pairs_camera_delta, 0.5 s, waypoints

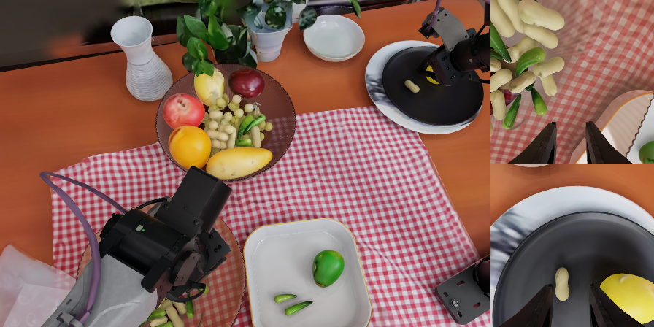R 380 -205 772, -27 -7 96, 79 -59 18, 25. L -69 153 589, 10 29 95, 75 -65 12, 21. Camera 698, 0 -42 -91

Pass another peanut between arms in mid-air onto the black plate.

R: position x=+0 y=+0 z=+0 grip=-1 | L: position x=-9 y=+11 z=+28 rotation rx=-2.9 ry=-3.9 rz=-4.0 grip=-1
